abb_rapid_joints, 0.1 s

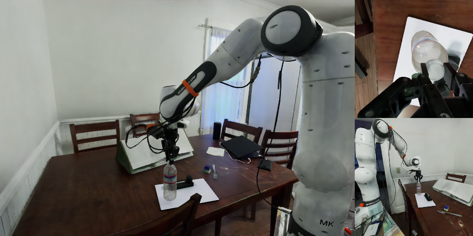R joints -16 7 11 -127 -3 135 113, 538 -48 220, -1 -1 -100, 91 -42 -1, 28. Camera 89 553 589, 55 -81 -21, -82 -57 2
MoveAbsJ [-15.8,7.5,11.0,-127.3,-2.5,134.8,112.6], vmax, fine, tool0;
g_MoveTo 27.9;

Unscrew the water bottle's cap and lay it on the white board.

MoveAbsJ [-15.8,10.7,10.9,-128.5,-3.5,139.4,113.2], vmax, fine, tool0;
g_MoveTo 0.0;
